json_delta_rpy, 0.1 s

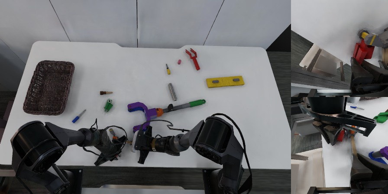R 152 43 25, 17 69 -71, 97 -24 -1, 9. L 97 120 22, -17 -21 -96, 69 -72 4, 10. Camera -9 15 903, 41 -3 -91, -1 -100 3

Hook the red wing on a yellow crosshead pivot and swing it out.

{"right": {"grip": 0.00}, "left": {"position": {"x": 0.2, "y": -0.7, "z": 0.1}, "rotation": {"roll": 0.0, "pitch": 0.1, "yaw": 0.2}, "grip": 0.00}}
